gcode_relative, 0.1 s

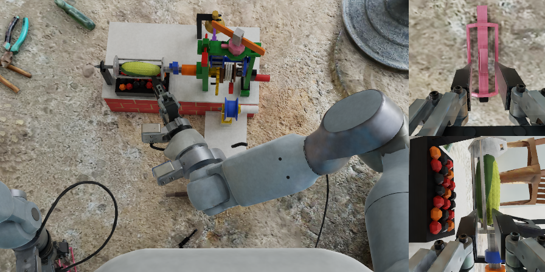R 498 123 212, 88 42 -21, 23 -1 97, 17. L 93 355 37, -27 -7 -96, -26 97 0, 25. Camera 104 12 1201, 26 0 -97, -1 -100 0

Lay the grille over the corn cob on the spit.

T1 G91 G1 X0.9 Y0.4 Z-0.6 A0.0 B0.0 C0.0 S16.2
T2 G91 G1 X-0.3 Y-0.6 Z-2.7 A0.0 B0.0 C0.0 S24.0
